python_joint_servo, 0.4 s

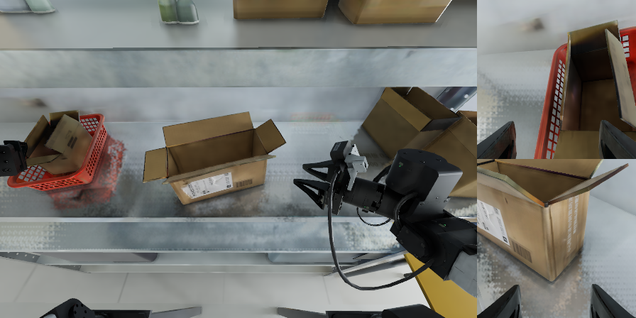R joints 7 60 29 8 -46 -16, 287 -153 114, 55 79 -27, 82 -58 -2, 49. L joints 37 68 51 -5 7 26, 328 531 170, 81 45 -38, 32 -88 -36, 60. Camera 58 -4 465, 62 1 -78, 0 -100 -1
right.servo_j([0.127, 1.043, 0.504, 0.139, -0.796, -0.277])
right.gripper.move(0.049)
left.servo_j([0.642, 1.184, 0.882, -0.091, 0.119, 0.449])
left.gripper.move(0.060)

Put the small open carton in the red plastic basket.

left.servo_j([0.695, 1.038, 0.785, -0.061, 0.205, 0.433])
left.gripper.move(0.068)
